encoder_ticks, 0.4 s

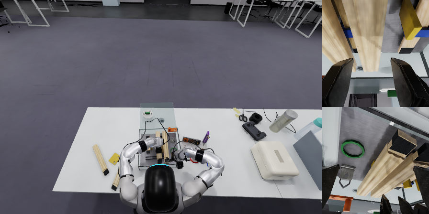R joints -76 -69 72 -29 -33 -40 59, 245 -92 108, 32 14 -94, -39 92 0, 79. L joints -85 24 -80 19 33 -21 -69, 361 3 94, 46 2 -89, -4 100 0, 41. Camera -108 13 1027, 65 -3 -76, -3 -100 2
1186,1258,2868,1716,1677,1588,2719,79,1077,2325,1133,2262,2420,1813,1258,41

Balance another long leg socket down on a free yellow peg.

1186,1258,2868,1716,1677,1588,2719,80,1062,2341,1154,2218,2387,1825,1220,40
